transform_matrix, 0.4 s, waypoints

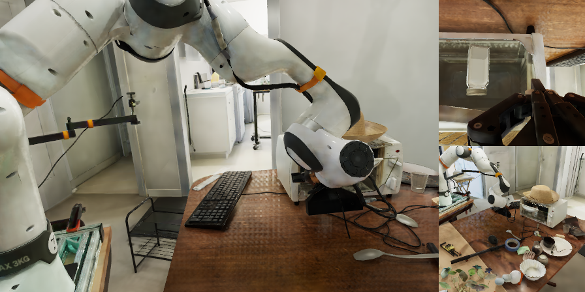R 682 233 133, 22 85 -49, -97 25 -1, 0. Camera 241 -475 489, 23 93 -28, 96 -26 -8
matrix: -0.107 -0.969 0.222 0.682 -0.474 0.246 0.845 0.233 -0.874 -0.015 -0.486 0.133; gripper: 0.000

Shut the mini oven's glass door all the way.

matrix: -0.111 -0.967 0.231 0.702 -0.415 0.256 0.873 0.272 -0.903 0.001 -0.430 0.124
